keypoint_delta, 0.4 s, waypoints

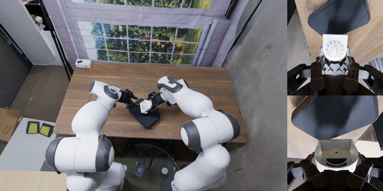R 33 1067 585, -72 68 -11, 15 0 -99, 77. L -42 992 576, 72 69 11, -15 0 99, 46. Camera 1251, 1 85 53, 100 -1 0

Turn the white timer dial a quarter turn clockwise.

R501500500506501460494501539 L549551504500499498500499507
